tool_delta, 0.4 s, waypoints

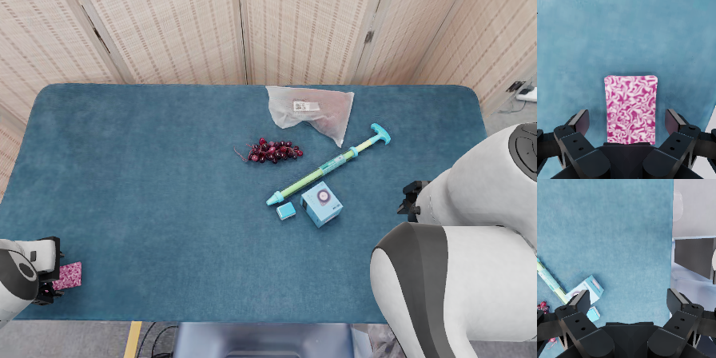R 232 553 128, 3 100 4, -3 4 -100, 85. L -529 843 103, 0 100 0, 23 0 -97, 85. Camera 864, -1 92 39, 100 1 0

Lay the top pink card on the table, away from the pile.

L501502520500500499500
